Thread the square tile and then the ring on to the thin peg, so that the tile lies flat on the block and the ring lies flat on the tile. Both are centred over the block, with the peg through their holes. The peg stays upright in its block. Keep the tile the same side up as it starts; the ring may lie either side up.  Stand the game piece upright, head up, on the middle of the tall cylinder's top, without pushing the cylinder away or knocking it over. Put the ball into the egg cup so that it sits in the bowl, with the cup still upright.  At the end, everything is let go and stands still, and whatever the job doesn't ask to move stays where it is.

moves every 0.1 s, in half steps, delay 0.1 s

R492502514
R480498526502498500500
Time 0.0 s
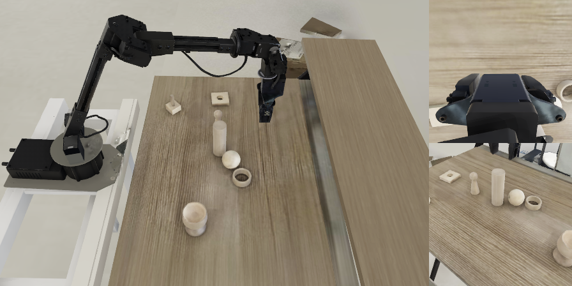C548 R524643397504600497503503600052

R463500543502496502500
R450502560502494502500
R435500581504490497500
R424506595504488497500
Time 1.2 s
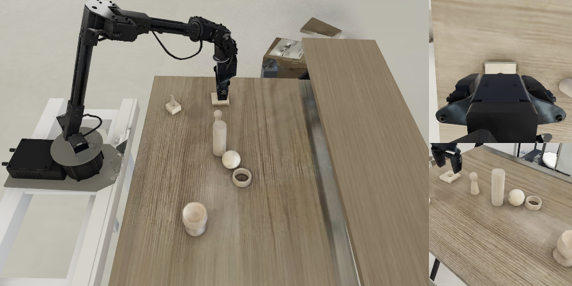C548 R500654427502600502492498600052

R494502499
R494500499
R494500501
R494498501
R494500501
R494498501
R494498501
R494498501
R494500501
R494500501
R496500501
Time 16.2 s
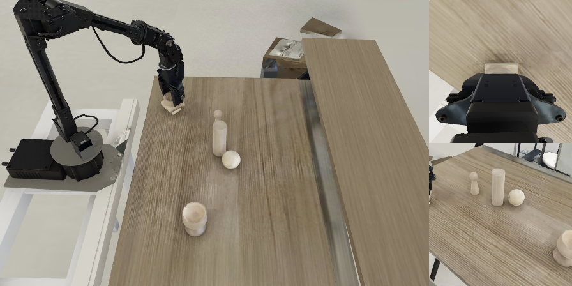C548 R470653418502600503436499577039

R500504498
hold
hold
R500500500500500500514
R500500500500500500513
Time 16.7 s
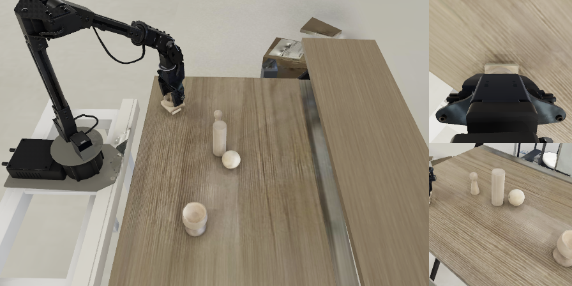C548 R470653418502600503436499577042

R500500498500500500509
hold
hold
hold
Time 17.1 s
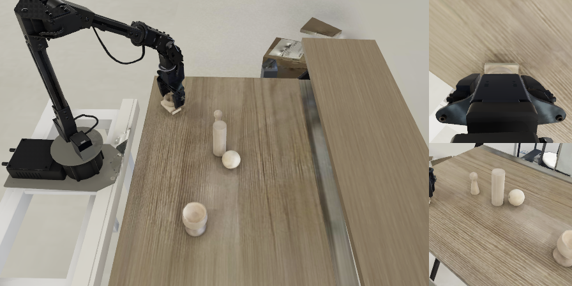C548 R470653417501600503436499577051

hold
R505482503502502498500
R510464508505502495500
R516450497503510495500
R519440484499518496500
R530432466499530496500
R540426450500540498500
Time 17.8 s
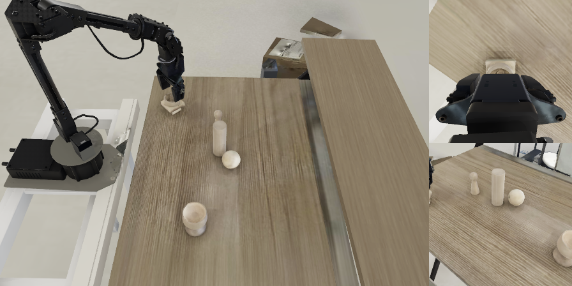C548 R471645416501600503443498582051

R556418431502552498500
R566416417501560496500
R576424405499566496500
R577432400500566498500
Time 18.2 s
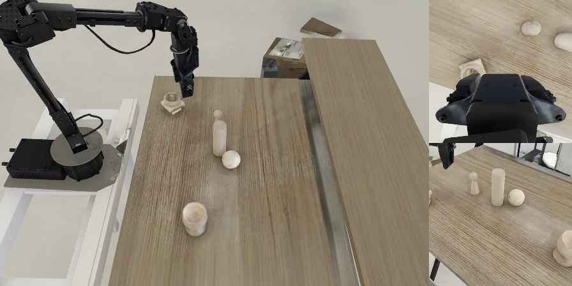C548 R482630403502600502476498597051

R580444392498566498500
R581454390498566498500
R576482393498562500500
R569504400498556500500
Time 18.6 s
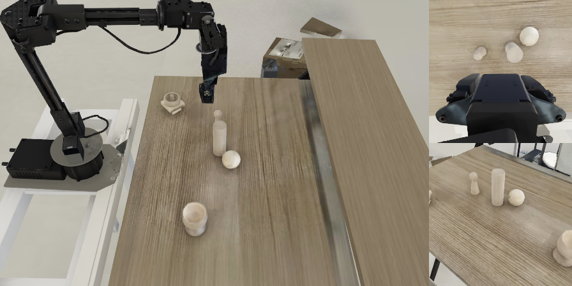C548 R497621385506600501517498598051

R549542422498552502500
R538572438498548502500
R518592466501536504500
R505602483503530506500
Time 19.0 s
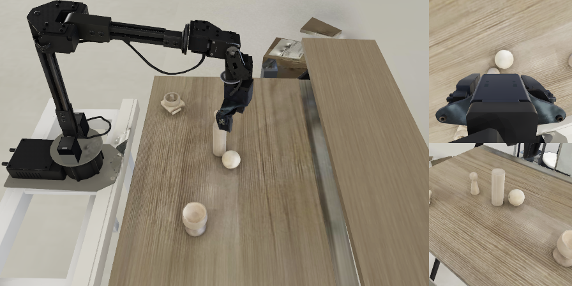C548 R505632374505600500547498588051

R497590496501516504500
R496574501501506504500
R496550503
R499534504500500502500
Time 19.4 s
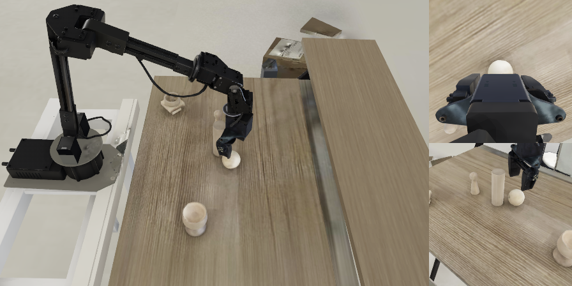C548 R505647374503600500553499585051

R500518502
R498508500
hold
hold
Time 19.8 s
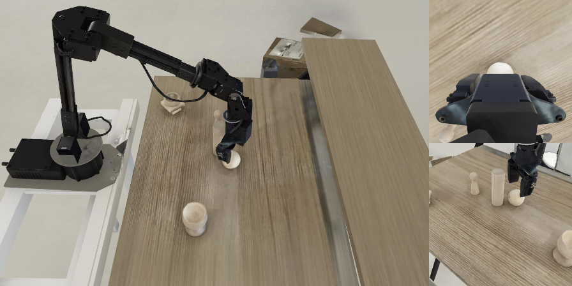C548 R505649374503600500553499585051

hold
R499508504
R498516509500498500500
R497524507
R499526504
R498530502
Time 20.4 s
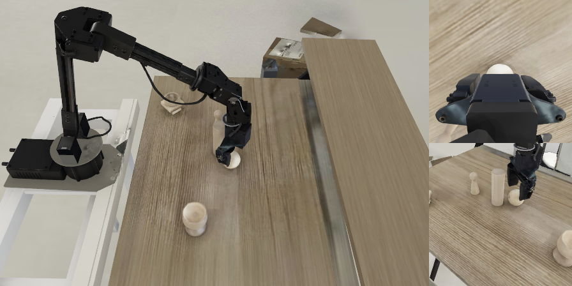C548 R505653374504600500553498585051

R500530502
R498522502
R498516502
R498508502500500502481
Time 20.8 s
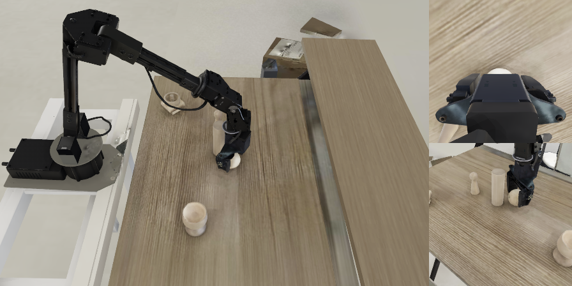C548 R505657374504600500553498584051

R498502502500500502481
R498500502500500500489
R498500502500500500494
R498500502500500502494
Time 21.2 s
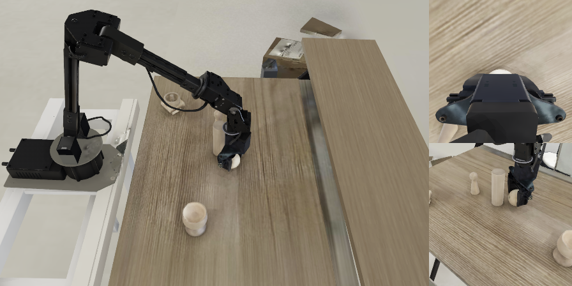C548 R505657374503600500553499584038

R498500502500500502494
R504480501500500498504
R510460498499500494500
R509440494499500494500
R506420491497500494500
R500414478497502496500
R490420467
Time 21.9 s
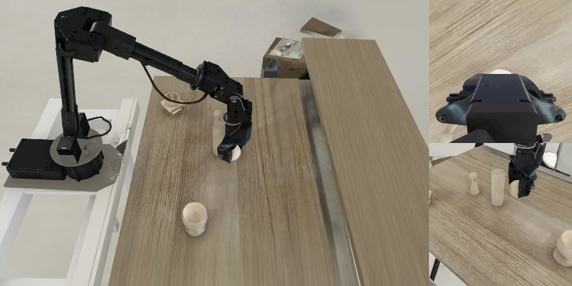C548 R504647374503600500553499584038

R473434440500500498500
R456444415502502500500
R445460390500508500500
R439474377500508500500
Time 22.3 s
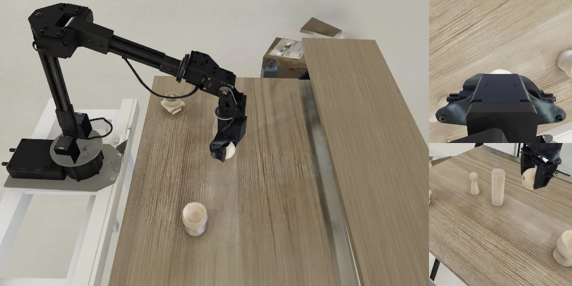C548 R498636360504600500551499586038

R444490382500508498500
R450500391497510496500
R458518414500508500500
R465530433500506500500
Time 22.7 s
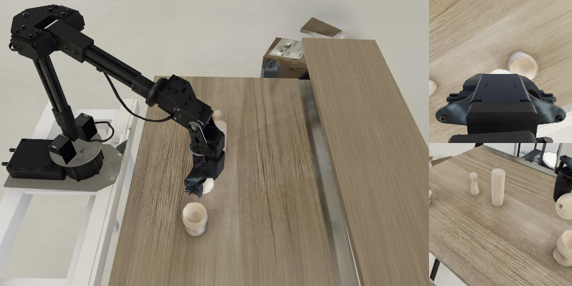C548 R489637340503600499552499585038

R479534463
R489530486
R497516496
R498506498
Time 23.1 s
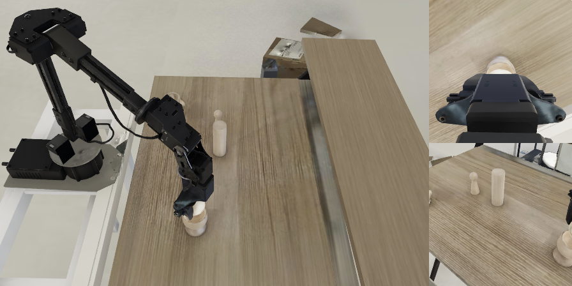C548 R486642335503600499553499585038

hold
hold
hold
hold
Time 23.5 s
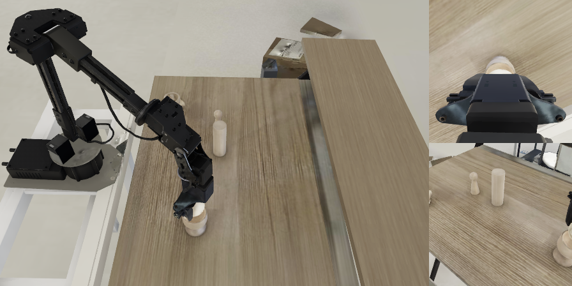C548 R486642335503600499553499585038

hold
R500506502502502500500
R503512504502504502500
R500510502
R502510500
R502514500
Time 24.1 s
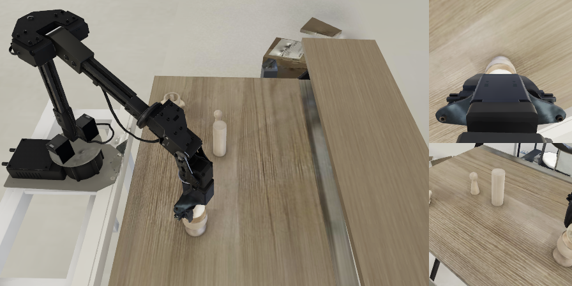C548 R486644335503600500554498584038

R500514500
R500512502
R502508502
R500506502
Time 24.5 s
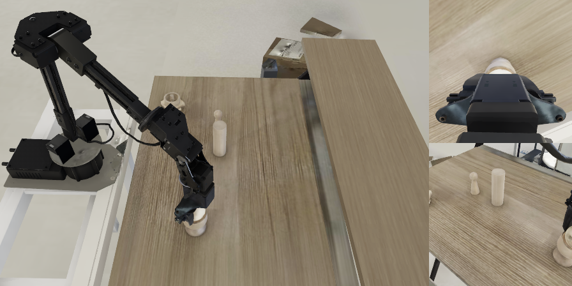C548 R486646335503600500554498584038

hold
hold
hold
hold
R500498500500500500514
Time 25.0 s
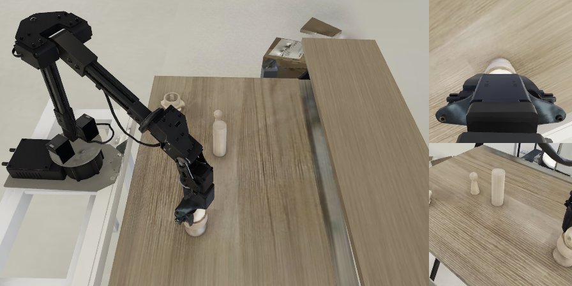C548 R486646335503600500554498584038

R502498500500500498513
R500500500500500500509
hold
hold
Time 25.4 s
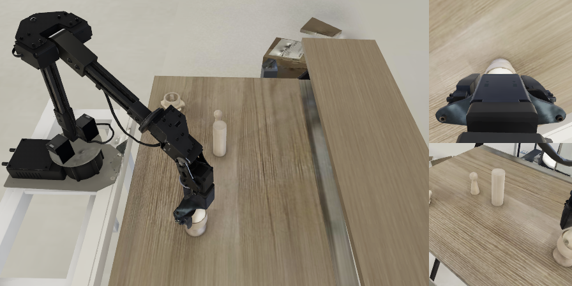C548 R486646335503600500554498584050

hold
R504482497498500498500
R505466493495500497500
R509450502495490497500
R511436514496480499500
R512432543496472499500
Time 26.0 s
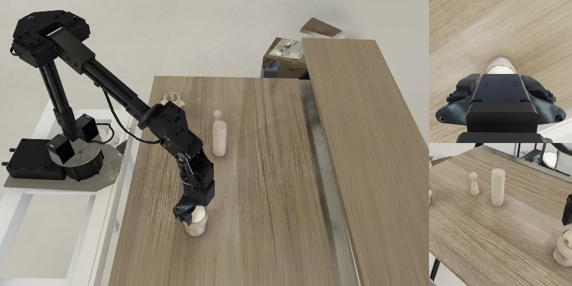C548 R486641335503600501552498585051

R512434567498466498500
R518440598498458498485
R523444614497454496485
R525456626497450496491
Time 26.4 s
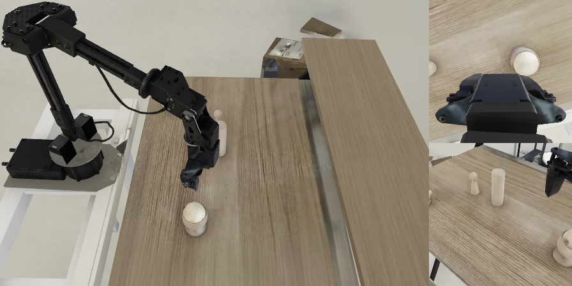C548 R489631351501600501529498596037

R526464631497448494500
R525480636498448498500
R525492636498448500500
R525510636500446498500
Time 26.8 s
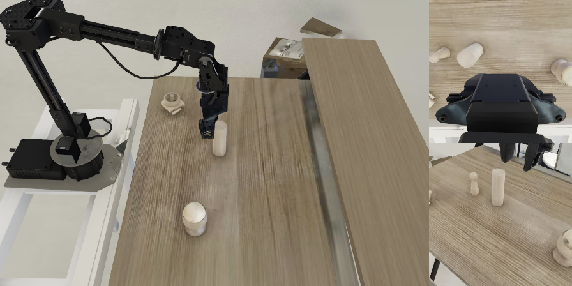C548 R494626375504600501496499600036

R524524634500446498500
R516546611498450500500
R511562592498456500500
R503564560501466504500
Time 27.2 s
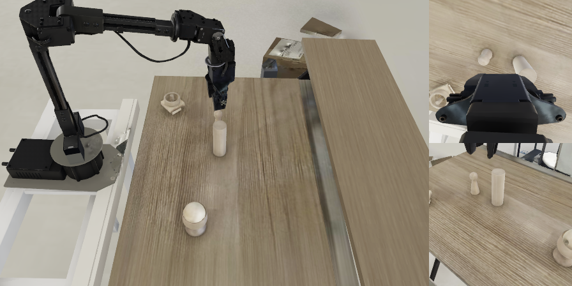C548 R498634396503600502466499594036

R499560539503472504500
R497548517500486502500
R495534507498492502500
R498516502
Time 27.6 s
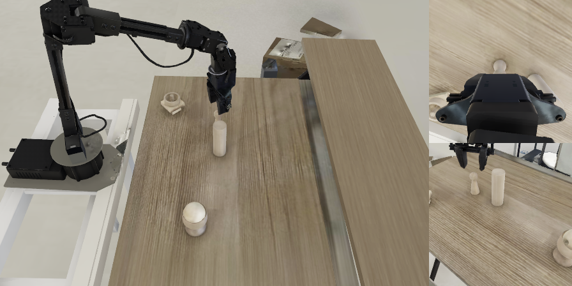C548 R499643400502600503455499589036

R498506502
R498502502
hold
R498508500
R498516500
